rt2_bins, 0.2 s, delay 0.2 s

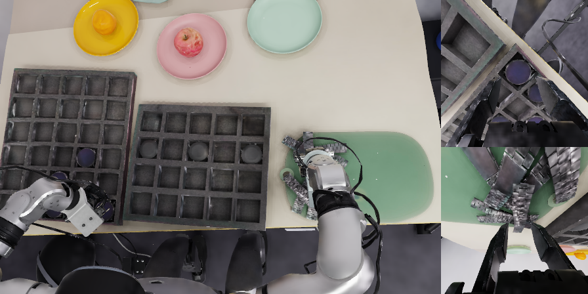R 308 -279 47, 36 2 -93, -12 99 -2, 37. L 189 223 53, -14 -11 -98, -68 73 1, 58. Camera 147 -203 867, 22 16 -96, 2 -99 -16

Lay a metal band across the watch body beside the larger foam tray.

0 128 128 127 128 128 128 139 128 128 128 128 128 128 75
